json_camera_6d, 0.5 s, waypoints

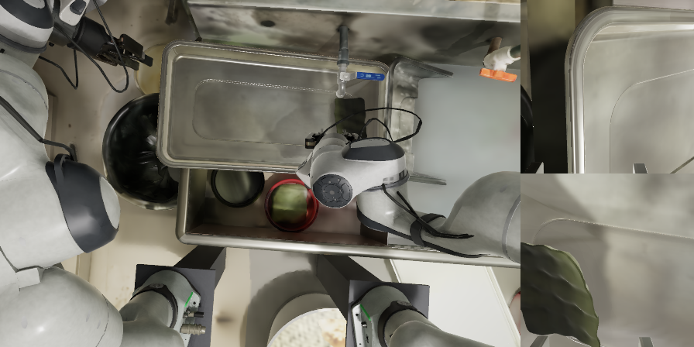R 199 -110 897, 19 -40 90, -98 -5 18, 55. L -301 -280 831, 59 16 79, 80 1 -60, 55. Camera 1222, 0 -5 -100
{"right": {"position": [0.199, -0.110, 0.897], "rotation": [0.032, 0.913, 0.406, -0.982, -0.048, 0.183], "gripper": 0.055}, "left": {"position": [-0.301, -0.280, 0.831], "rotation": [0.100, -0.987, 0.126, 0.802, 0.005, -0.597], "gripper": 0.055}}

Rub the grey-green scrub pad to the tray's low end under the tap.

{"right": {"position": [0.199, -0.111, 0.899], "rotation": [0.028, 0.915, 0.402, -0.982, -0.049, 0.181], "gripper": 0.055}, "left": {"position": [-0.301, -0.283, 0.832], "rotation": [0.099, -0.988, 0.117, 0.805, 0.011, -0.593], "gripper": 0.055}}
